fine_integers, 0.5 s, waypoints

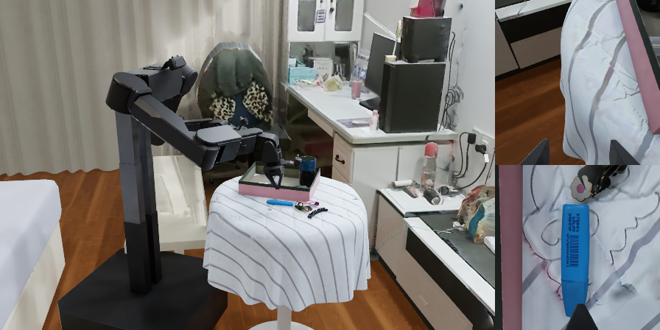R 509 -18 78, 17 3 -98, 13 -99 -1, 0. L 274 342 93, 87 2 -50, 2 -100 -1, 36. Camera 993 -1662 788, -32 88 -34, 94 34 0
50871,-1846,7776,-31032,-2078,-2743,0,27369,34180,9250,-27093,-228,-15615,3551

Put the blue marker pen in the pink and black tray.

50389,-1420,5634,-31009,-2113,-2591,4000,27400,34185,9256,-27117,-269,-15592,3503
